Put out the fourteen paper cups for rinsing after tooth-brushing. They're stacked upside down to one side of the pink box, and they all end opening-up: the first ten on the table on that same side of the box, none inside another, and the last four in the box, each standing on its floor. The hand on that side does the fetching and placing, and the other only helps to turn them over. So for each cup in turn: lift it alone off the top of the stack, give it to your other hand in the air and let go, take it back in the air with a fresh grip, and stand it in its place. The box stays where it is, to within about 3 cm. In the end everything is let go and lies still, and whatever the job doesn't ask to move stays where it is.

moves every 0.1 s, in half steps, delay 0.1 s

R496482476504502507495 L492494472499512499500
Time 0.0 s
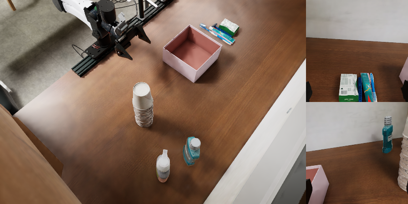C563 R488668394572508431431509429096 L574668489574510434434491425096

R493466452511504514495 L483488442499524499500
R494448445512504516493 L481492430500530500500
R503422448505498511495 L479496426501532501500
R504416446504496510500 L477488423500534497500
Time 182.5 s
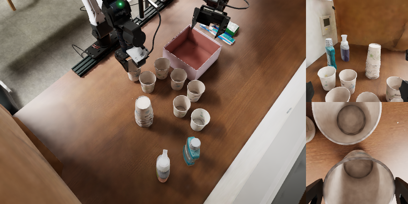C563 R480691392516596479427497432071 L549652401454501411411497545091

R486522511504500504500
R486520511504502504500 L500504500
R486520511504502504500
R486520511504502504500
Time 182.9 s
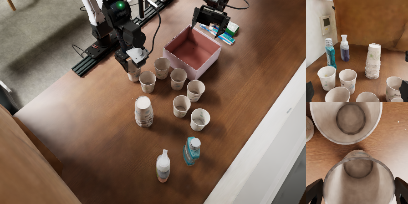C563 R480692393515597479427497432071 L549652401454501411411496545091

R488516508
R494508503
R499504501
hold
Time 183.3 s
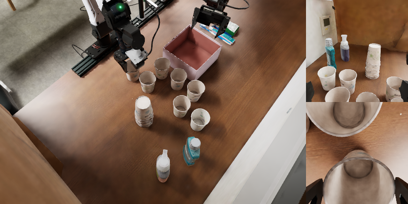C563 R478694394514597481426497432071 L549652401454501411411496545091

hold
hold
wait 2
R500500500500500500515
R500500500500500500515
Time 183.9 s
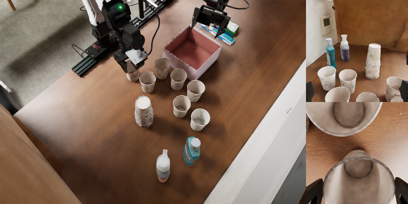C563 R478694394514597481426497432076 L549652401454501411411496545091

R506474494489500491510
R510446490479500481500
R513424488470500474500
R510416488467500471500
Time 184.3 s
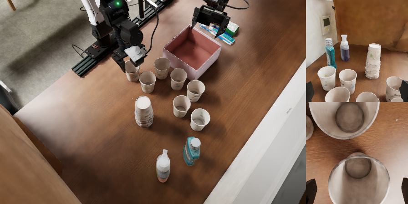C563 R479688393521594472426497433086 L549652401454501411411496545091

R506418480475500477500
R505420470483502485500
R510432444483502485500
R515438423476502481500
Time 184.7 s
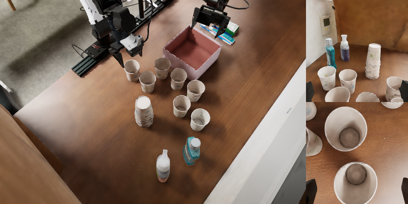C563 R479678389529587461424496435086 L549652401454501411411496545091

R515456428478500482500
R515460428479498484500
R516458424479498481500
R513460430481498483500
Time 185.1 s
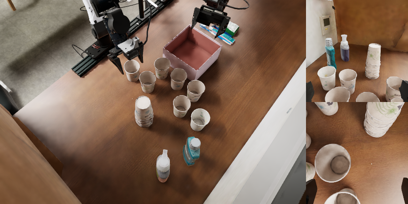C563 R480674377535580450422496438086 L549652401454501411411496545091

R516458430479496481500
R517456428478496482500
R516460433481496483500
R512468455486496488500
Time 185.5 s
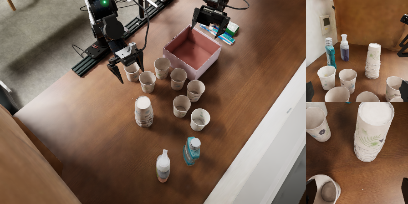C563 R481671365541570441420496440086 L549652401454501411411496545091

R511466462488496490500
R511464462488498490500
R511464459488498490500
R509464463488498490500
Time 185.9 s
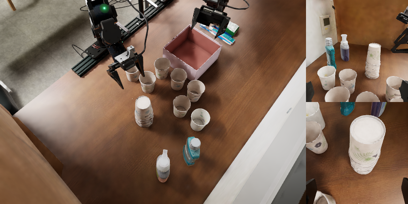C563 R482670359543565438420497441086 L549652401454501411411496545091

R509464466489498491500
R508464470490498493500
R509466472490498493500
R509464472489498491500
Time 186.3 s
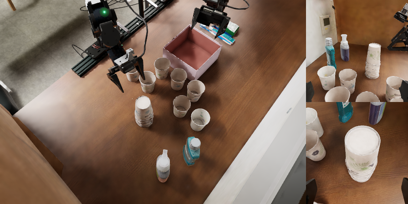C563 R482669356545562436419497441086 L549652401454501411411496545091

R509464472489498491500
R508468476492498494500
R506470483493498496500
R506468486493498496500
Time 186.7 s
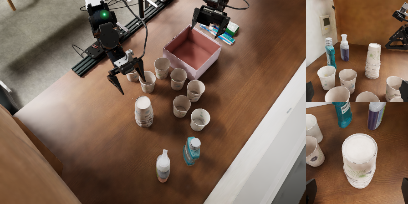C563 R483669353546560434419498441086 L549652401454501411411496545091

R506468486493498496500
R505468485493498496500
R505468485493498496500
R504474490494500497500
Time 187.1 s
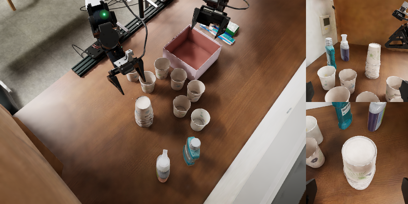C563 R483667352547558433419498441086 L549652401454501411411496545091

R503488497
R501496499
hold
hold
hold
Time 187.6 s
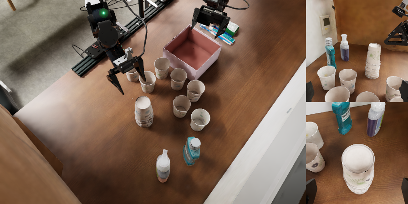C563 R483665352547557433419497441086 L549652401454501411411496545091

R512514486500500500495
R522530471500500500495
R526544464
R525546471
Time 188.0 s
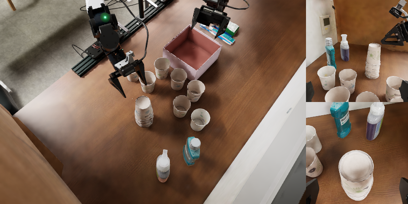C563 R486668347548556432420497440082 L549652401454501411411496545091

R519534476
R510518485
R509514486
R509512486
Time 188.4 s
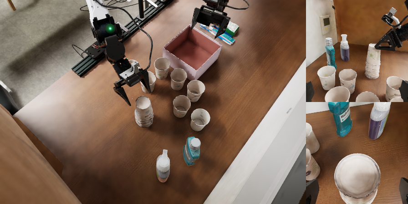C563 R488672344549557433420497440082 L549652401454501411411496545091

R510516488
R509518489
R509516489
R509514489
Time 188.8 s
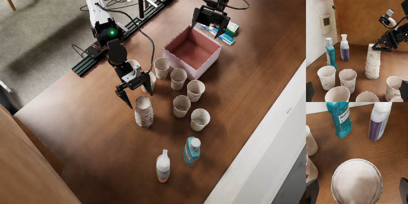C563 R490675342549556433420497440082 L549652401454501411411496545091

R509514489
R504512493
R503508497
R501506499
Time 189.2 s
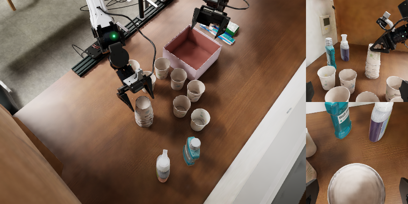C563 R491676340548556433420497440082 L549652401454501411411496545091

R501504499
R501504499
R500504500
hold
hold
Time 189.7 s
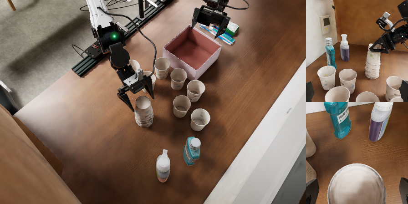C563 R491676340548557433420497440082 L549652401454501411411496545091

hold
hold
R500502500500500500495
R500502500500500500495
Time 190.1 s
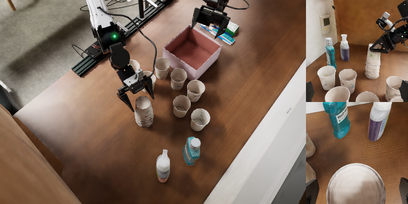C563 R491676340547557433419498441079 L549652401454501411411496545091

R501502501500498500490
R500502503500498500490
R499502501500500500490
R499502501500500500490
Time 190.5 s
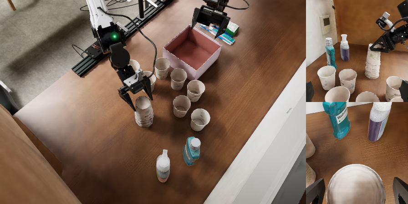C563 R491676340547556432419498441065 L549652401454501411411496545091

R499504501501500501490
R499504501501500501490
R499504501501500501490
R499502501501500501490
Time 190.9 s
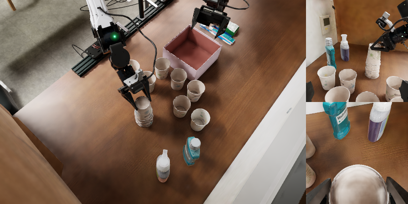C563 R491676340547556432419498441054 L549652401454501411411496545091

R499502501501500501490
R500502503501500501495
R500502503500500500495
R501490499499500499495
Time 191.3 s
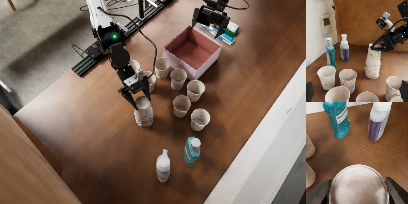C563 R491676340547557432419498441053 L549652401454501411411496545091

R504480496496500498505
R504458493
R506438492
R504410490493500496500
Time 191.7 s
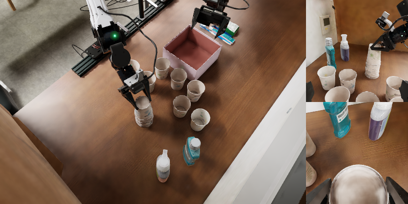C563 R491676340547559434419498441053 L549652401454501411411496545091

R504388490489500494500
R503372492486500494500
R503368494487500495500
R507372504490498496500
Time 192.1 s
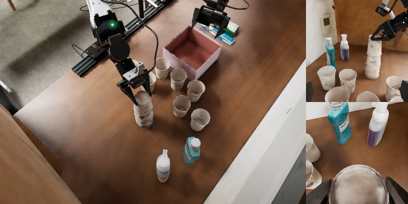C563 R492662339547560435419498441053 L549652401454501411411496545091

R512374513492496497500
R532400533490482496500
R550424549489470494500
R543454545490470496500
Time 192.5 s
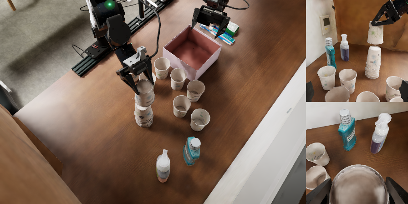C563 R495649343550560437423498436053 L549652401454501411411496545091

R551464551493466496500
R555464558493462496500
R558462561492462494500
R561456564490460493500
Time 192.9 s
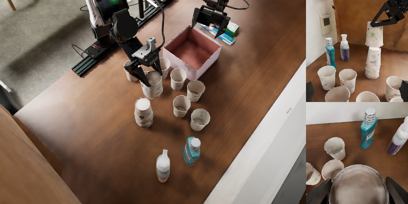C563 R504649350559561448435499424053 L549652401454501411411496545091

R563456567492458491500
R558460564492460491500
R558460564492460491500
R559462568493458493500
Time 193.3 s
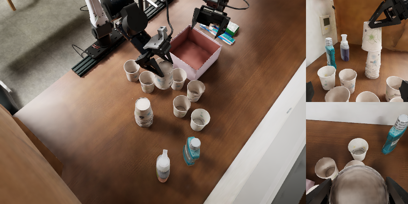C563 R513648359569560460450499413053 L549652401454501411411496545091

R558462564493460493500
R561466564493460493500
R562474565496458493500
R558480561497462494500
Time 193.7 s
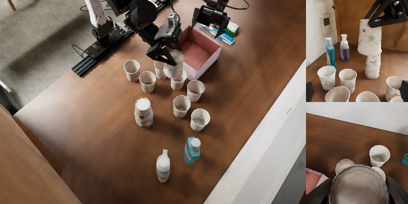C563 R521644367576559471465498406053 L549652401454501411411496545091

R558484561499460496500
R561482564499458496500
R558480561497460494500
R556482565497460494500
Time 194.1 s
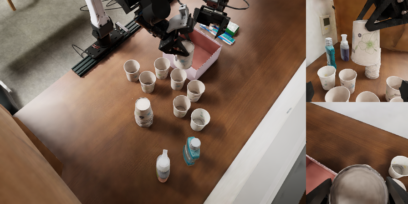C563 R531643378580559488486499401053 L549652401454501411411496545091

R556482571497460494500
R549484564499466493500
R545484565499476493500
R541486563500486494500
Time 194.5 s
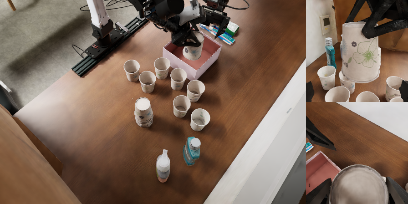C563 R539643387581559502503499400053 L549652401454501411411496545091

R538484560500492494500
R523488533
R516492523
R512492522
